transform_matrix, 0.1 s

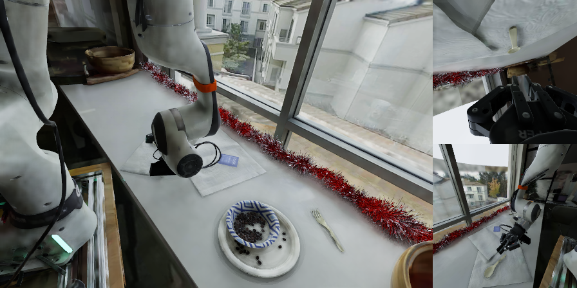R 306 269 87, -1 94 -33, -97 6 22, 18. Camera 179 -427 558, 38 71 -59, 90 -42 8
matrix: -0.226 -0.974 -0.015 0.306 -0.322 0.061 0.945 0.269 -0.919 0.219 -0.327 0.087; gripper: 0.018

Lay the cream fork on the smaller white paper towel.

matrix: -0.219 -0.976 -0.013 0.320 -0.354 0.067 0.933 0.248 -0.909 0.209 -0.360 0.106; gripper: 0.019
